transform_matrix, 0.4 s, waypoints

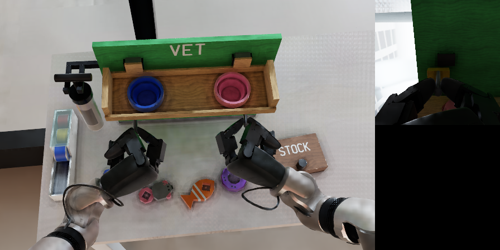R 359 -81 138, 99 -10 -1, 10 99 2, 6, tips -10 78 124, -10 92 123, -47 42 59. L 361 122 130, 100 -1 -3, -1 -100 1, 5, tips 4 78 121, 5 90 127, 45 42 55. Camera 51 56 776, 43 -4 -90, -10 -100 0
right matrix: -0.003 0.104 0.995 0.359 0.025 0.994 -0.104 -0.081 -1.000 0.025 -0.006 0.138; gripper: 0.006; thumb: -0.010 0.078 0.124; index: -0.010 0.092 0.123; middle: -0.047 0.042 0.059
left matrix: 0.029 -0.008 1.000 0.361 0.006 -1.000 -0.009 0.122 1.000 0.007 -0.029 0.130; gripper: 0.005; thumb: 0.004 0.078 0.121; index: 0.005 0.090 0.127; middle: 0.045 0.042 0.055

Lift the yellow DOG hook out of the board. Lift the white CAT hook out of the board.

right matrix: -0.231 0.296 0.927 0.336 0.306 0.926 -0.220 -0.129 -0.924 0.233 -0.304 0.122; gripper: 0.000
left matrix: 0.197 0.277 0.940 0.325 0.314 -0.927 0.207 0.136 0.929 0.255 -0.270 0.119; gripper: 0.000
